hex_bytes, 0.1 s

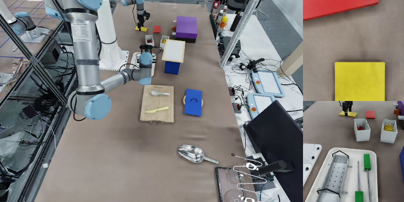R -33 818 928, -2 71 70, 100 1 2, 45. L -109 984 1663, 0 100 0, -29 0 -96, 87. Camera 994, 1 82 57, 100 -1 0

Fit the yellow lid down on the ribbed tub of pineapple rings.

8008008008008008007CE8008028048008008000BC
